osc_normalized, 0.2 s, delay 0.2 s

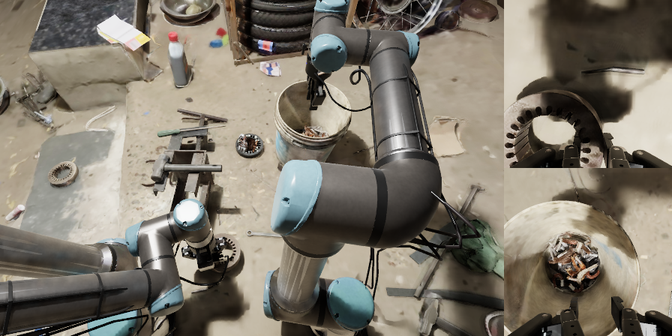R 566 -271 329, 0 1 -100, -100 0 0, 43. L 197 89 45, 0 1 -100, -19 98 1, 28. Camera -120 -47 1004, 56 -2 -83, -7 -100 -2

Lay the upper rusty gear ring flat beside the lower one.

[0.000, 0.000, 0.000, 0.000, 0.000, 0.000, 0.03, 0.073, 0.177, 0.197, -0.003, 0.011, 0.071, 1.00]
